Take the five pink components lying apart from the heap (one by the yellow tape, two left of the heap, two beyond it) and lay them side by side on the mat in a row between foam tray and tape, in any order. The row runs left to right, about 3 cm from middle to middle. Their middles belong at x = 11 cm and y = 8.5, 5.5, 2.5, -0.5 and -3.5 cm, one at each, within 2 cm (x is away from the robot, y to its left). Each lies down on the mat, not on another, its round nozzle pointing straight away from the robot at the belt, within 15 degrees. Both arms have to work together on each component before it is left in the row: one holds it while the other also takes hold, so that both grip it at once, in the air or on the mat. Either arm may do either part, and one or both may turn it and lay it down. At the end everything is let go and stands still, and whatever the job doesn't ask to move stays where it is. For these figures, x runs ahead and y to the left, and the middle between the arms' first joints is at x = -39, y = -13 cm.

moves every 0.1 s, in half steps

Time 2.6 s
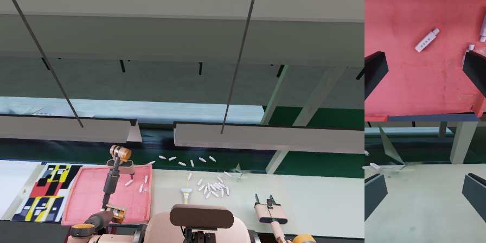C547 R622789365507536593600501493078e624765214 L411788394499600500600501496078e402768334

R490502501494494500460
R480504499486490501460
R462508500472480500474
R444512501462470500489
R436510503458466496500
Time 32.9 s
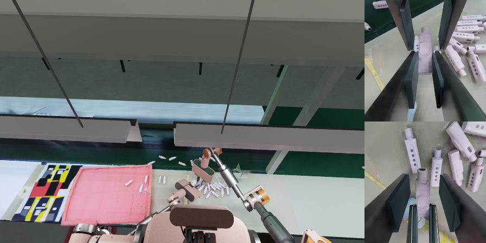C547 R531801392493599492573499431029e586753340 L526800387552565555573501431013e426784301

R502466506 L496500502
R502468508 L492500502500498500490
R509500524500492500500 L466500508500484500490
R514530539500484500500 L441500515500474500490e487506477
R514540543500484500500 L417502519500466500490e482508471
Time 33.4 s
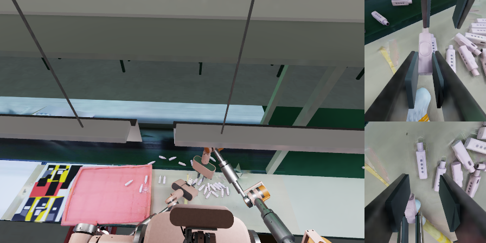C547 R532799396493599492577500437029e586749343 L520799390546565560579500439013e425785298

R514542541498484500500 L403502523502460502490
R512528527498492500500 L399500522500456502490
R505510512500498500500 L399502522500456500490
L401508521500458500490e481502489
L399516522500458500490e472502506
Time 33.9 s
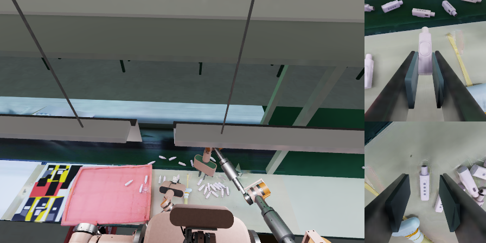C547 R535805403494599491582500442029e587746345 L490801396516565574598499480013e423786289

L419528518500468504490
L441540513500478504490
L466544506500488500490e470502506
L486544501e463500514
L490532501
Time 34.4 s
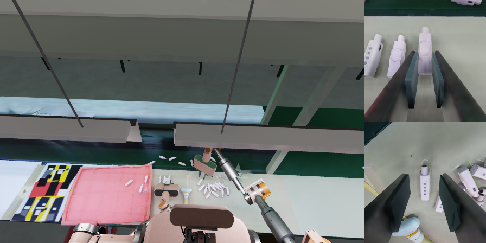C547 R535805403494599491582500442029e587746345 L479809399504565576600500495013e417787289

L490520501
L494510500
L498504500
hold
hold
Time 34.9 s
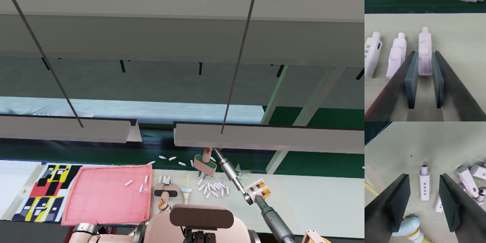C547 R535805403494599491582500442029e587746345 L478811399504565576600500494013e416787289

R500506498 L500500500500500502514
R500512498 L500500500500500502507
R498522494
R496532492500500498500
R495536490 L500490500e491498517
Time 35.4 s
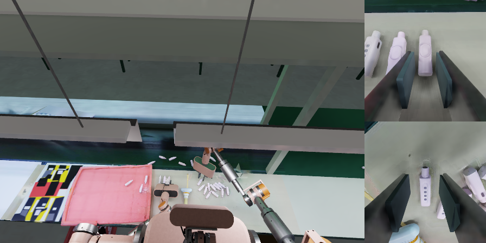C547 R534810402494599491582500442029e586748344 L478812399504565576600501494021e416787290

R495536490 L500482500e491498519
R498526492 L500464502
R498518494 L500452500
R498508498500500500470 L514458495500506498500
R500502500500500500470 L526468493500510498500
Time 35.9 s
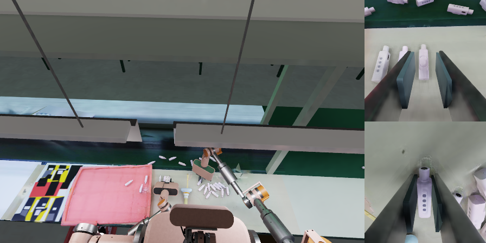C547 R533815400494599491582500442013e586750342 L479804398505565576600501492021e416786293

R502500500500500500488 L549476483500522500513
R502500500500500500488 L571480474500532500513
R500490500500500500488 L582482469500536500500
R500478500 L584482467500538500500
R500456496500502500490 L584480467500540498500
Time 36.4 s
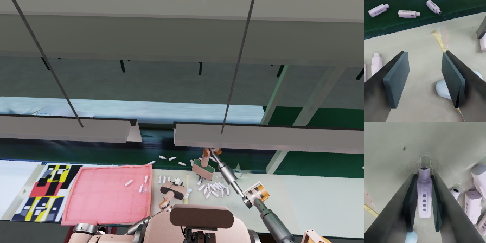C547 R533812400494599491582499443013e586750342 L499798391529565570592501461033e415785299

R498438492500504500490 L582480469500538500500e513498513
R493448476502512500490 L582482469500538500500e523498509
R490466462502520500490 L584482469500536498500
R492486464500516500490 L567484476500528498500
R492498470500512500490e509516489 L547488483500522498500
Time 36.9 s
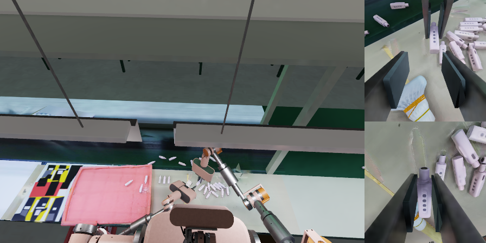C547 R531802393493599492574500432013e586752340 L519794383550565558575501434033e418784304

R497500484500508500490e510508495 L524494491500512500500e514500497
R502500496 L506498498e515504485
hold
hold
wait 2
L504506504
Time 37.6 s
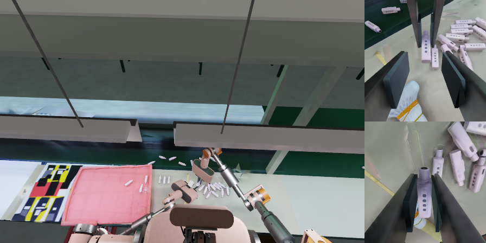C547 R531802392493599493572500431013e587753340 L521793383552565556573501431033e419784304

L509512510
L517524517
L523532523e520500493
L519526519e520502491
L513516515
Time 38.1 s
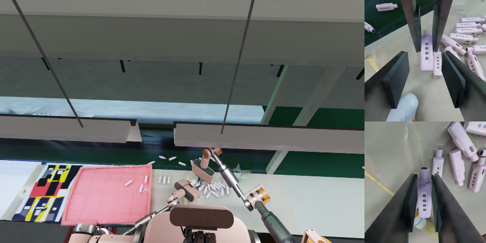C547 R531802392493599493572500431013e587753340 L525799387552565556573501432033e423784304

L504510506500500500467
Re508496506 L500502502500500498467
Re508496506 L502500500500500498487
L500498502502500500488
L500498500500500500489
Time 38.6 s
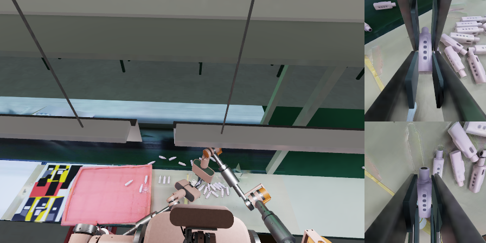C547 R531802392493600493572500431013e588752340 L526800388552565556573501431013e423784304

L500498500500500500489
hold
hold
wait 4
R500500500500500500520
R498500500500500500520
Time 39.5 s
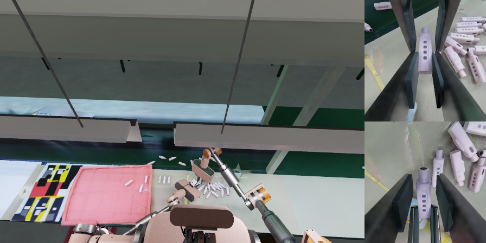C547 R531802392493600493572500431028e588752341 L526800388552565556573501432013e423784304

R498500500500500500509
hold
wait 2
R502484502
R502470502
R504464504 L498500500500498500490
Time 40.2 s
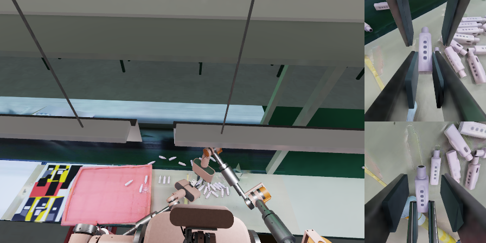C547 R531799392494600492572499431032e588751342 L526800388552565556573501432013e423784303

R506460508 L494500502500496500490
R509468512 L464502510500480500490
R513476517 L435500518500466500490
R519478519 L411502523500454500490
R519476521 L397502528500446500490
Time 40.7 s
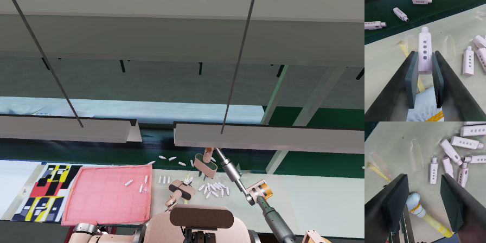C547 R534792395493600493572500431032e589747345 L513799392538564567587501451013e425786295

R515480519 L393510528500444502490e512502467
R513486513 L393514526500444500490e505500488
R506494506 L415526523500458502490
R502498502 L437540515498468502490
L464544508500482502490e477502511
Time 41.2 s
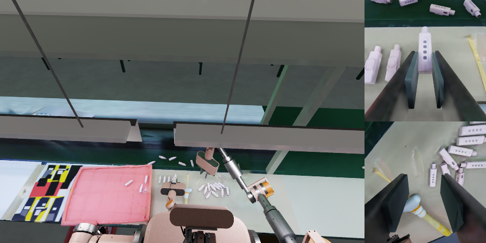C547 R536789398493600493572500431032e591745347 L489806398505564576600499494013e428786289

L484544501e461502522
L488532501
L490520501
L494508500
Le492500506
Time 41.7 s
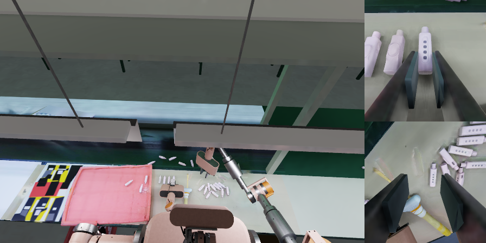C547 R536789398493600493572500431032e591745347 L486811398503564577600501495013e422786291

Le494500508
hold
hold
hold
L500500500500500500514
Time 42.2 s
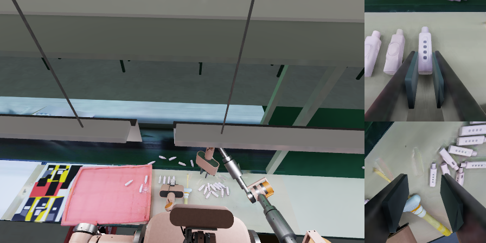C547 R536789398493600493572500431032e591745347 L486812398503564577600501495017e422786292

L500500500500500498510
L500492500
L500482500
L500464500e501498520
L500452500e503496524
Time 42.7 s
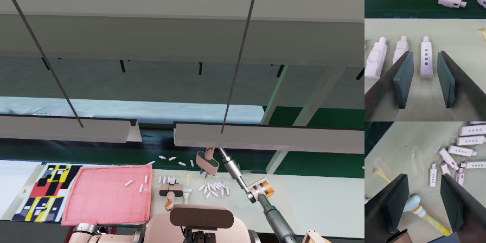C547 R536789398493600493572500431032e591745347 L486807398503565576600500495024e421786293

L518460495500508500500
L535476488500516500500
L569490476500534498500
L594500465500548498500
L606506458500554500500
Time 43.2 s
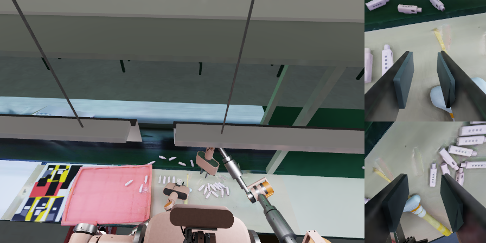C547 R536789398493600493572500431032e591745347 L499803393521565573596501472024e419786297

L610508458498556500500
L606506460498554498500e505496518
L602504462500550498500e515496513
L573504472498532498500
L543502484500520500500
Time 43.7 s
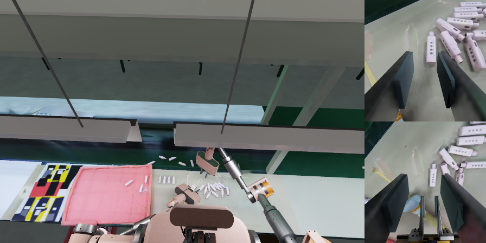C547 R536789398493600493572500431032e591745347 L525805383551566556574500432024e418784304

L520500495500510500500e510500493
L504500498e509504483
hold
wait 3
L502502502
L504506504500500498500
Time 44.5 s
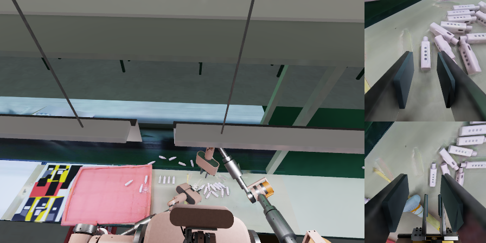C547 R536789398493600493572500431032e591745347 L528804383554565554570501429024e420784304

L504512506e511504479
L506514506502500498500e515506475
L506516504
L506516506
L506514506
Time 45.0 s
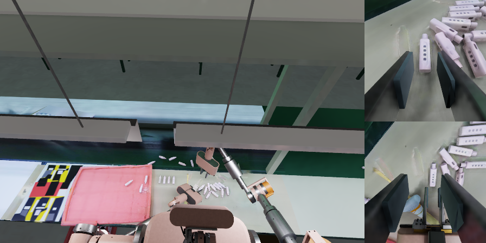C547 R536789398493600493572500431032e591745347 L529808384554564554570500429024e422785301

L504514506
L504514506
L506514506e514500491
L506512506e514500491
L504510504
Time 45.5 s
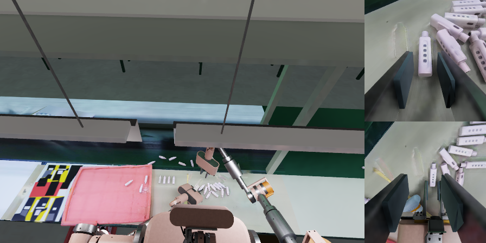C547 R536789398493600493572500431032e591745347 L531812386555564554570500429024e424785300

L502506502
hold
hold
hold
L500500500500500500477
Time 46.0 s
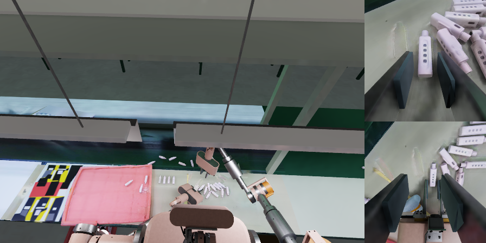C547 R536789398493600493572500431032e591745347 L531812386555564554570500429024e424785300

L500500500500500502477
L500500500500500502489
L500500500500500500489
R498500500 L500488500500500500489
R498502498 L500476500
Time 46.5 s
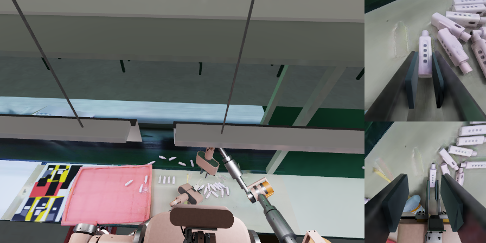C547 R536789398493600493572500431032e591745347 L531812386554564554571500429013e424785300

R491510490 L496456500
R485514485500500502500 L494436502
R483518481 L484446505500498500490
R481520479 L474464505500496500490
R483518483 L474482505
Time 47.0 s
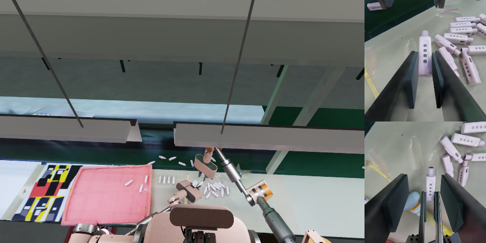C547 R533792394492599492572500431032e590748344 L528800386553564555572500430013e425784303

R485514487 L478496505500496502490
R494508494 L486500503
hold
hold
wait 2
R498506498
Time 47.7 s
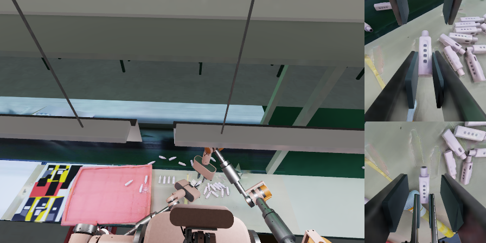C547 R532794393492599492572500431032e589750343 L525799387552565556573501431013e424784303

R496514496
R494526494
R492536492
R496532494
R498522496
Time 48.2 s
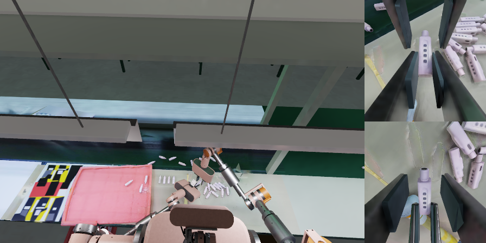C547 R530801391492599493572500431032e588752341 L525799387552565556573501431013e424784303

R498510498498498498467
R500504498498498498467
R500500498500500500488
R500500500500500500488
R500498502500500500488
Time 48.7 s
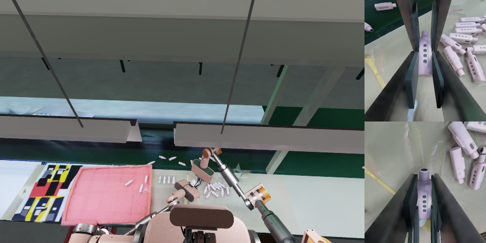C547 R530802391493599492573500431013e588752341 L525799387552565556573500431013e424784303

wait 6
R500500500500500500528
R500500498500500500528
R500500500500500500514
hold
hold
hold
R500486500
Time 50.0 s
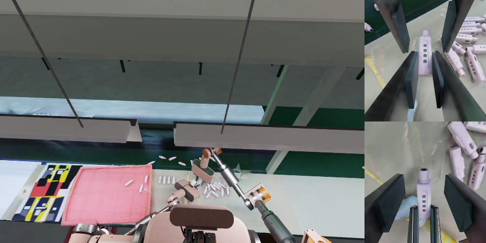C547 R530802391493599492573499431040e588752341 L525799387552565556573501431013e424784303

R502470502
R506462502 L498500502500498498490
R510460499 L494500502500496498490
R524466493 L472500510500480500490
R537474486 L453500519500466500490
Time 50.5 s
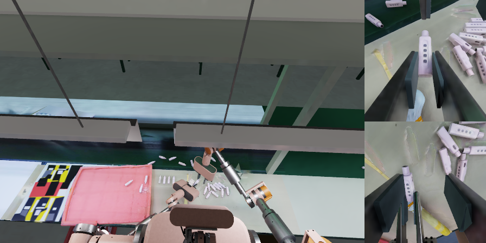C547 R534792390493599492573499431040e590750343 L521799389546565561579501439013e425785299

R545476484502500500538 L435502522500456500490
R549474481500500500538 L421502526500446500490e528502460
R547474481500500500517 L419508524500444500490e525500477
R545478484 L419514526500446502490
R529486488 L437530519500458502490
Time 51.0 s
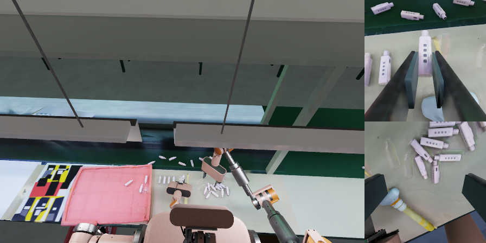C547 R544786385493599492573499432078e598753342 L502800396515564575598500480013e432785291

R516492495 L455540514500468502490e495500510
R506498498 L472546508500484502490e471502524
L486544505
L492532500
L492520500
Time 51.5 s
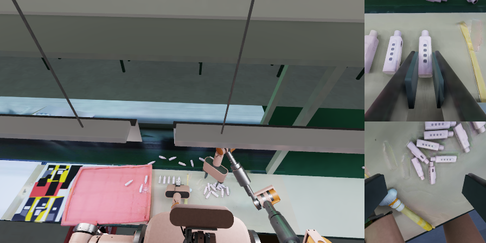C547 R546785385493599492573499431078e599754341 L495811397504565576600501494013e429785292

L494510500e483500513
L496504500e487500515
hold
hold
hold
L500500500500498498514
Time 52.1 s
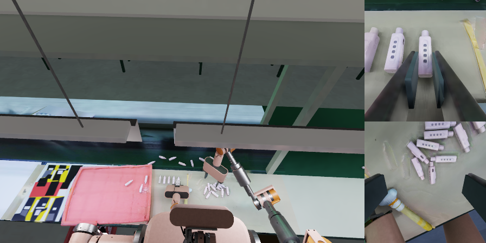C547 R546785385493599492573499431078e599754341 L494812397504564576600500494017e427786293

L500500500500500498509
L500492500
L500482500
L500464500
L502452500e503496524
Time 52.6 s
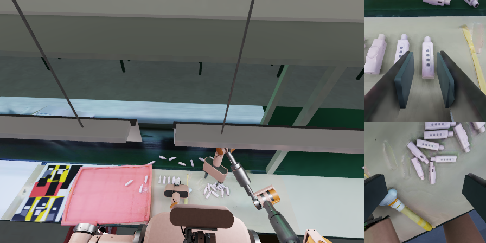C547 R546785385493599492573499431078e599754341 L494809397504565576600501494023e427786293

L496454494e497498520
L487458489
L470462472500498500540
L458462458500498500540
L458468458500500498536
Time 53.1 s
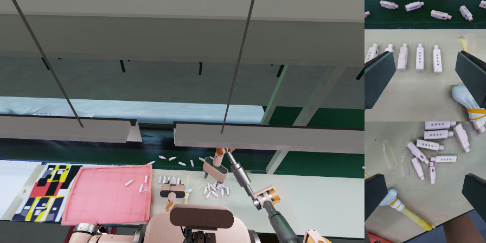C547 R546785385493599492573499431078e599754341 L488796391504564576600500495069e424786293

L464472464500500498516
L479484477
L491492490
L498498496
Le505500488
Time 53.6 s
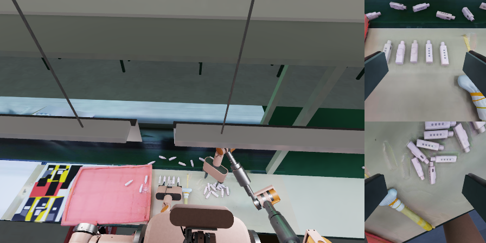C547 R546785385493599492573499431078e599754341 L483793387504565576600501494078e421787290

Le505500490
hold
hold
hold
hold
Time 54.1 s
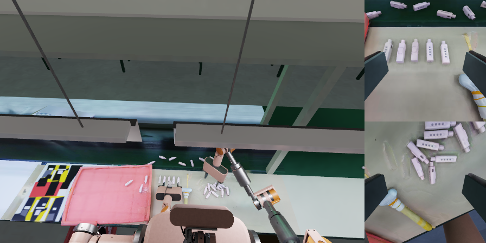C547 R546785385493599492573499431078e599754341 L483794387504565576600501495078e422787289

hold
hold
hold
hold
hold
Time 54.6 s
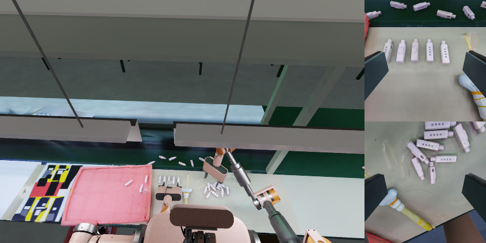C547 R546785385493599492573499431078e599754341 L483794387504565576600501495078e422787289

hold
hold
hold
hold
hold
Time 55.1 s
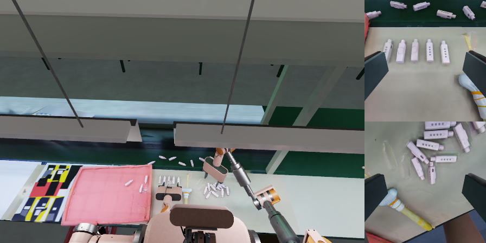C547 R546785385493599492573499431078e599754341 L483794387504565576600501495078e422787289

done
